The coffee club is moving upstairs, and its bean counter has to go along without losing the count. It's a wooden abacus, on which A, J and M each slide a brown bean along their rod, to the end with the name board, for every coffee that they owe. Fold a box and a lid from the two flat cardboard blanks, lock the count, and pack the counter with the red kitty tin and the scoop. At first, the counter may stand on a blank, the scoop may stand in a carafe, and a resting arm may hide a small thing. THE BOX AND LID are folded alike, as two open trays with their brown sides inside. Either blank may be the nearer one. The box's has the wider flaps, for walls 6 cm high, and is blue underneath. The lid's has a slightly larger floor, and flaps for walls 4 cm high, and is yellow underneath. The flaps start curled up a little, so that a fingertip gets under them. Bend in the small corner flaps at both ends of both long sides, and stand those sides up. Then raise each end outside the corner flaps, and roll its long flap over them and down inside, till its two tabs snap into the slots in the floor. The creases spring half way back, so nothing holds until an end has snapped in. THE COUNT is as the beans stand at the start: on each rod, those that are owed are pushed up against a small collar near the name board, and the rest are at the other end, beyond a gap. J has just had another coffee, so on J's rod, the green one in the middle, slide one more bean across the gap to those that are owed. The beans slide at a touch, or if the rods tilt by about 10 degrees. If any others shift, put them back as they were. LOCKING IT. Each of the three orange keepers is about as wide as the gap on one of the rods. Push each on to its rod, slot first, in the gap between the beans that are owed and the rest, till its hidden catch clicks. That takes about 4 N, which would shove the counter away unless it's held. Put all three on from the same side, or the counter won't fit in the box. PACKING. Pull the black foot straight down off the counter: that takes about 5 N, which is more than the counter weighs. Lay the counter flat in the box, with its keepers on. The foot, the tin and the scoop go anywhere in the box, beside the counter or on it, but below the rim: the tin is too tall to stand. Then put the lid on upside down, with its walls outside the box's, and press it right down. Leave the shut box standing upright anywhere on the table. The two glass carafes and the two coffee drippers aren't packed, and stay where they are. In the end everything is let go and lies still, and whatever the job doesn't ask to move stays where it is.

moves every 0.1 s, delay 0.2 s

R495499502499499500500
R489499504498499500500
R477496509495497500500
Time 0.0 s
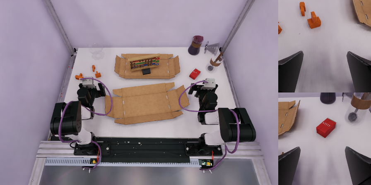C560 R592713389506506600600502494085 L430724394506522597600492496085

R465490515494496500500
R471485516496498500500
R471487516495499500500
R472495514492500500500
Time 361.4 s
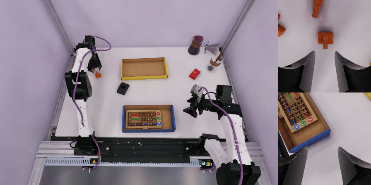C560 R559700347422548540548504588058 L423726423486594531593502537038

L501498501
L501498501
L501498501
L501498501
L501498501
L501498501
L501498501
L501498501
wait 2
L500506500
L500512500500501500500
L500513499
L500511500
L499509503501502500500
L499509504
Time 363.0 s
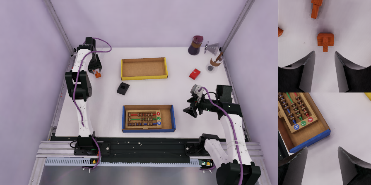C560 R559700347422548540548504588058 L423730423486594530593502536038

L499507502
L498509502
L498512501
L497513502
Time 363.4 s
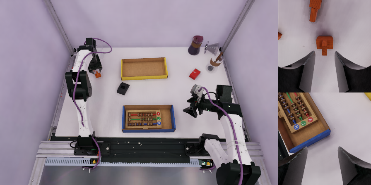C560 R559700347422548540548504588058 L423731424486594532594502535038

L497514501
L498513499
L498514498
L497514497
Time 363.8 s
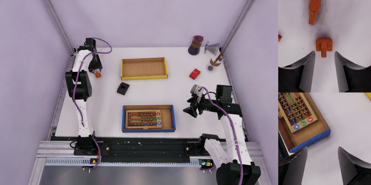C560 R559700347422548540548504588058 L423731425486593534594501534038

L498514497497499500500
L498514496497499500500
L498514496497499500500
L498514496497499500500
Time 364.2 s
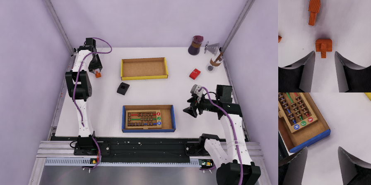C560 R559700347422548540548504588058 L423731425486593534594501534038

L498512497
L498511498
L498511497
L498511497
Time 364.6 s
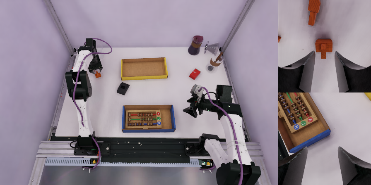C560 R559700347422548540548504588058 L423731425486593534594501534038

L498510497
L498511497
L498511497
L498511497
L498511497
L498510497
L498511497
L498511497
L498511497
L498511497
L498510497
L498510497
L499510497
L499509497
L498508498
L498507498
L498511497
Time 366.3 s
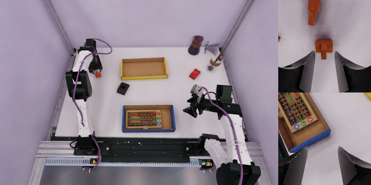C560 R559700347422548540548504588058 L423732425486593533594502534038

L497516497
L497515496
L497510498
L497504501500500500488
L497503501500500500488
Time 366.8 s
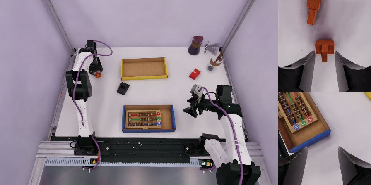C560 R559700347422548540548504588058 L423736424486594532594502534038

L497503500499500500491
L497503499
L497503499
L498503499
